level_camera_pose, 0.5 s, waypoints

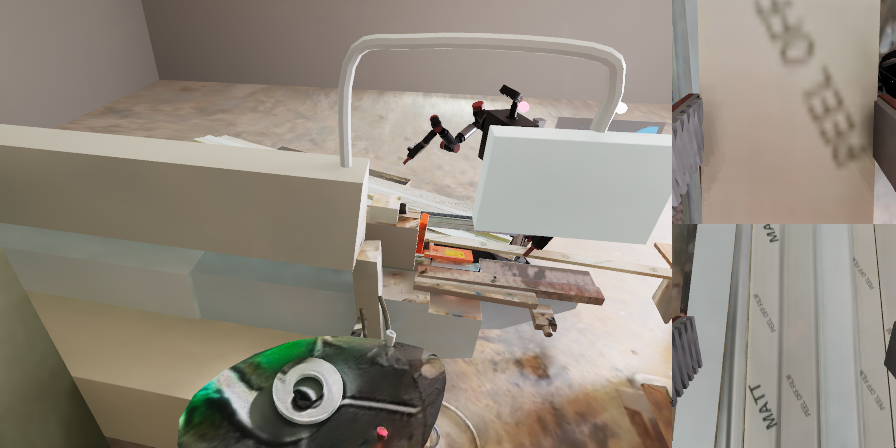R 451 1072 2373, -47 83 31, 57 1 82, 70. L 888 1148 1537, -35 93 10, 26 0 97, 58. Camera 1412, 0 55 84, 100 0 0
R613768843453583531557501582070 L722787634465593510526500597058

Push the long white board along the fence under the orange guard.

R613768843453582531557501582070 L767787612464593509524499597017
